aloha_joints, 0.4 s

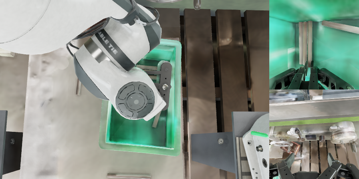R joints -2 -65 -10 -162 -5 126 -5, 346 -493 467, 49 2 -87, -4 -100 -4, 89. L joints -57 33 -13 -131 73 154 -44, 186 -35 28, 34 -1 -94, -94 5 -35, 12. Camera 1 -7 809, 18 -5 -98, 0 -100 5
[-0.998, 0.568, -0.221, -2.285, 1.270, 2.680, -0.764, 0.13, -0.042, -1.136, -0.179, -2.827, -0.083, 2.202, -0.088, 1.00]

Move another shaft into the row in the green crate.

[-0.995, 0.559, -0.219, -2.295, 1.279, 2.689, -0.771, 0.28, -0.042, -1.136, -0.179, -2.827, -0.083, 2.202, -0.088, 1.00]
